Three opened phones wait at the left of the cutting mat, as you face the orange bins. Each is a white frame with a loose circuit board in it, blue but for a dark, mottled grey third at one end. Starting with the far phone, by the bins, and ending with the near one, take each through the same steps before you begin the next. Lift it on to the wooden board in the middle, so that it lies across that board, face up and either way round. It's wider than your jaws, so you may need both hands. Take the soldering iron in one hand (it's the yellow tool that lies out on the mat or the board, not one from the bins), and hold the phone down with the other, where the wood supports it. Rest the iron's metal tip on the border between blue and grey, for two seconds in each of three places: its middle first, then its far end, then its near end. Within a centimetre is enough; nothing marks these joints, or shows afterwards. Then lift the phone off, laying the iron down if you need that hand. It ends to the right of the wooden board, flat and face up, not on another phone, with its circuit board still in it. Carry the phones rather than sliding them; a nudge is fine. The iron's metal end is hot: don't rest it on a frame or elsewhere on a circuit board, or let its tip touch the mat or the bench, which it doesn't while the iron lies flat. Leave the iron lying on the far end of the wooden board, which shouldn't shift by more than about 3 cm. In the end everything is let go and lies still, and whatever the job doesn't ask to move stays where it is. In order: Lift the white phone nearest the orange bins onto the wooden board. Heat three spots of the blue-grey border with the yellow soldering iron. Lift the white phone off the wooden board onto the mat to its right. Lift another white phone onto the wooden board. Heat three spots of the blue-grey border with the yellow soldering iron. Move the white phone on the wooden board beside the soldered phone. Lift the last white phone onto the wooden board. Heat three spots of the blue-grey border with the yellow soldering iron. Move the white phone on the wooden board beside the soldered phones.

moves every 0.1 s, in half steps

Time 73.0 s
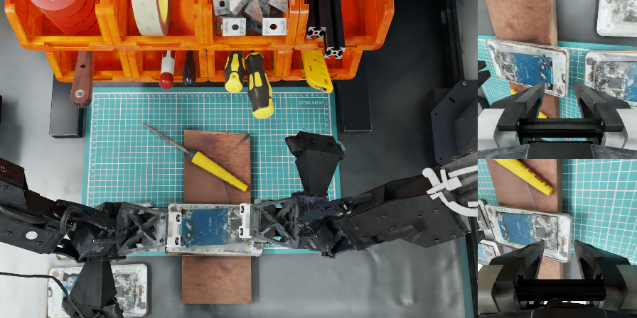C580 R516660251459591501591541497038 L478660251542591497410542503038

R502518494 L505518497
R500524494500496500500 L507522496500498500500
R502532494 L505522495
R501530498 L507516496
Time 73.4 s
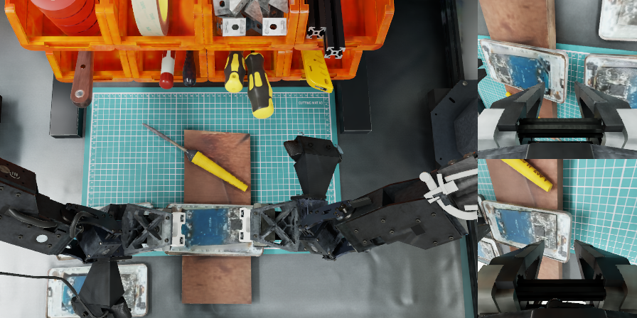C580 R516662250458591500591542499038 L479663251542591498409542501038

R498524501 L509510496
R493518502 L511504497
R489514503 L513500497
R483510501 L515500500
